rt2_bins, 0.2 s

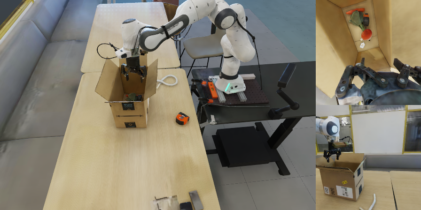R 661 197 322, 0 18 -98, -94 34 6, 88. Camera 578 1097 1104, -4 -67 -74, -100 6 0

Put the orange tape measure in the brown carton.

0 111 133 140 127 127 124 0
